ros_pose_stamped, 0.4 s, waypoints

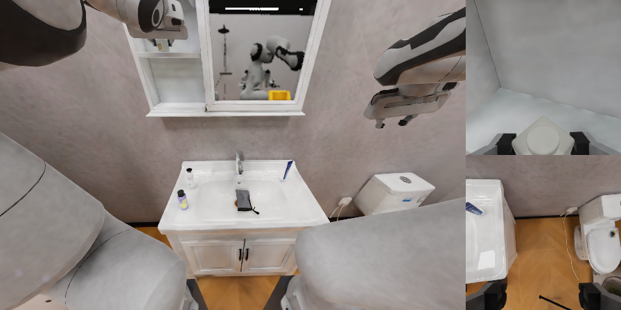R 366 -558 429, 9 -17 -98, -9 -98 16, 60. L 635 290 677, 77 27 -57, 34 -94 1, 44. Camera -98 25 612, 83 -3 -55, -3 -100 0
right_pose: {position: {x: 0.3658, y: -0.5580, z: 0.4293}, orientation: {x: 0.995, y: -0.040, z: 0.050, w: 0.083}}
right_gripper: {position: 0.0597}
left_pose: {position: {x: 0.6348, y: 0.2900, z: 0.6774}, orientation: {x: -0.873, y: -0.155, z: -0.457, w: 0.075}}
left_gripper: {position: 0.0442}

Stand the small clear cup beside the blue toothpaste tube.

right_pose: {position: {x: 0.3659, y: -0.5580, z: 0.4293}, orientation: {x: 0.995, y: -0.039, z: 0.051, w: 0.080}}
left_pose: {position: {x: 0.5988, y: 0.2772, z: 0.6928}, orientation: {x: -0.874, y: -0.154, z: -0.454, w: 0.079}}
left_gripper: {position: 0.0420}
